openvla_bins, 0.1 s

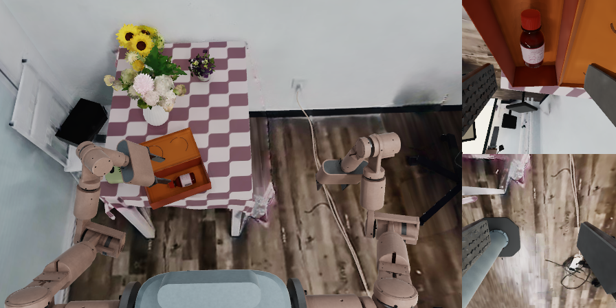R 363 117 1232, -1 41 91, 100 0 1, 82. L -246 61 1234, 51 21 84, -31 -86 40, 82. Camera 1285, 1 -43 -90

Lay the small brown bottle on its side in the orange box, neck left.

128 128 128 128 128 128 255 127 128 128 128 128 128 254
